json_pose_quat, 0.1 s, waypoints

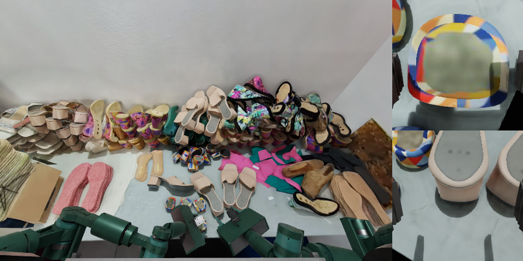R 216 -122 101, 54 31 -79, 49 -87 -1, 70. L 192 -13 33, 21 -37 -90, -89 -46 -2, 70. Base. Camera 60 -1 836, 64 0 -77, 0 -100 0
{"right": {"position": [0.216, -0.122, 0.101], "rotation": [0.085, -0.915, -0.236, -0.316], "gripper": 0.070}, "left": {"position": [0.192, -0.013, 0.033], "rotation": [0.108, 0.833, -0.508, 0.192], "gripper": 0.070}, "base": [0.000, 0.000, 0.000]}

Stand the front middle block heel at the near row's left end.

{"right": {"position": [0.216, -0.123, 0.100], "rotation": [0.085, -0.915, -0.236, -0.315], "gripper": 0.069}, "left": {"position": [0.188, -0.010, 0.056], "rotation": [0.107, 0.833, -0.507, 0.192], "gripper": 0.069}, "base": [0.000, 0.000, -0.001]}
